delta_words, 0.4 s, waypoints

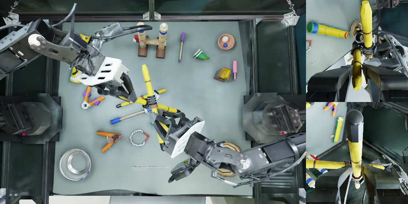R 5 505 9, -79 42 45, -56 -79 -25, 12. L -52 480 45, 64 66 -40, 67 -73 -12, 13. Camera 854, 0 100 7, 100 0 0

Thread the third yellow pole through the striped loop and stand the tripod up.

R up 2 near 1 tipaway 0 open 17 L left 1 away 1 tipaway 0 close 13
